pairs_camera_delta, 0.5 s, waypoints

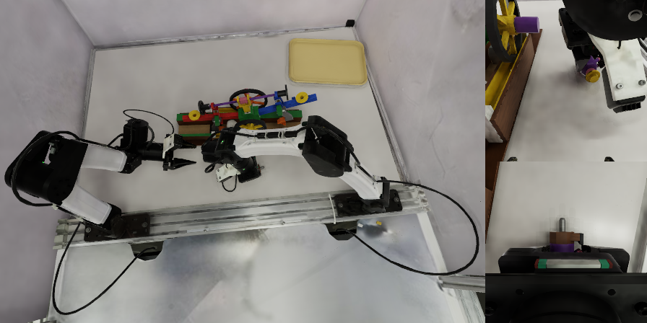R 32 33 911, 29 28 91, 25 90 -36, 39. L -162 -21 872, 96 7 29, 3 93 -35, 52. Camera 885, -2 -36 -93

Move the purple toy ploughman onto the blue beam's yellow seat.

R: position x=+85 y=-94 z=-110 rotation rx=-9.5 ry=-17.4 rz=+19.0 grip=-6 | L: position x=+27 y=-16 z=-7 rotation rx=+3.1 ry=-3.6 rz=-2.2 grip=-6
